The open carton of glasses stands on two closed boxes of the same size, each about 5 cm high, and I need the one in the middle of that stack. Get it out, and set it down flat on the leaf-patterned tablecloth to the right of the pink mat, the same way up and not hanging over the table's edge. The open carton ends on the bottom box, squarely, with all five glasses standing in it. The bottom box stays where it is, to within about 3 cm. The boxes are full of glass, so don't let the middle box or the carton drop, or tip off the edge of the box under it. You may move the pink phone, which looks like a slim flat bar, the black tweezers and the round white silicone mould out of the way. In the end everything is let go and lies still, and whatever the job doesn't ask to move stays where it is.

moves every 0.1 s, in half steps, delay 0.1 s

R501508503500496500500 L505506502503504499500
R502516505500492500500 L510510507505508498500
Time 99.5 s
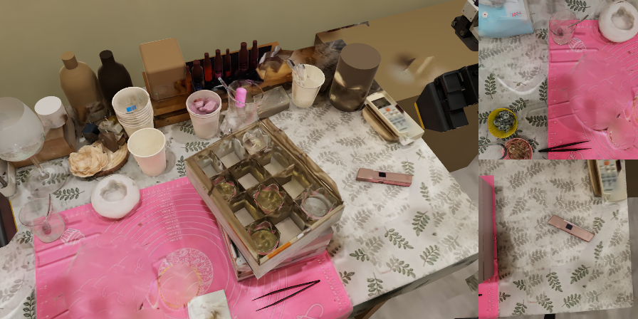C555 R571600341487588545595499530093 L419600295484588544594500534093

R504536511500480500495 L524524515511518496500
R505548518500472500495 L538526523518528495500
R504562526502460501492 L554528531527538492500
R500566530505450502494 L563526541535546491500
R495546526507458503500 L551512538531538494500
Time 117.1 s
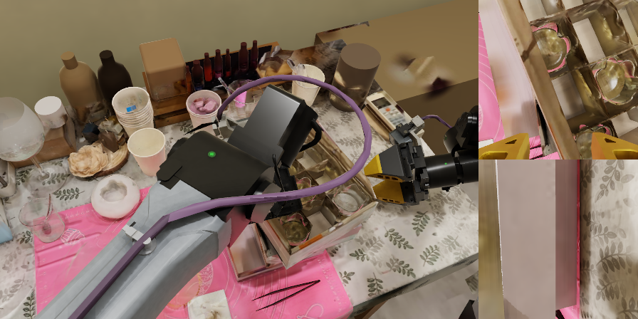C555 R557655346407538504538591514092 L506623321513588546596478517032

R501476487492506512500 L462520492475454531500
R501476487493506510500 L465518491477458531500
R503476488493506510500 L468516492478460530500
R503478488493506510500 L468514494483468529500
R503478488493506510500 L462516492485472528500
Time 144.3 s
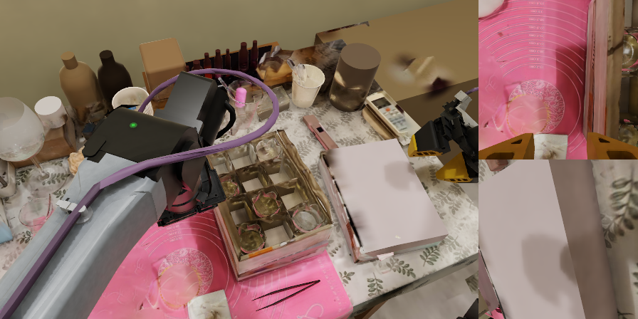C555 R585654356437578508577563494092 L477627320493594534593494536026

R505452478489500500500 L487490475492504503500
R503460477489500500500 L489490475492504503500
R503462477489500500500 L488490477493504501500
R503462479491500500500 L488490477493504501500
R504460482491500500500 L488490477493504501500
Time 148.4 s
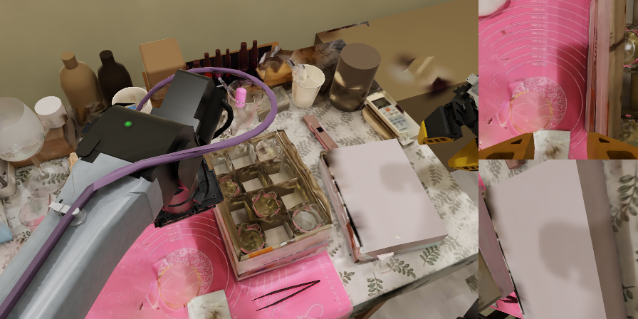C555 R587645356440580508579560494092 L477626319493594534593494535026

done
